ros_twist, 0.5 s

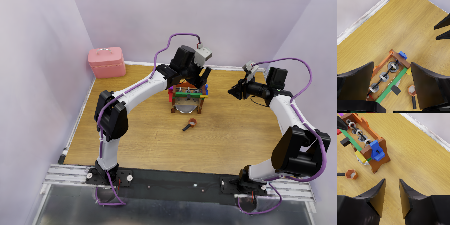R 397 -244 204, 61 70 -37, 75 -66 0, 29. L 424 -83 247, 60 -67 -44, -74 -67 0, 75. Camera -171 36 843, 54 2 -84, 6 -100 2

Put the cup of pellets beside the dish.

right_twist: {linear: {x: 0.000, y: 0.000, z: 0.000}, angular: {x: 0.00, y: 0.00, z: 0.00}}
right_gripper: {position: 0.030}
left_twist: {linear: {x: 0.004, y: 0.001, z: 0.000}, angular: {x: 0.01, y: 0.00, z: 0.01}}
left_gripper: {position: 0.075}
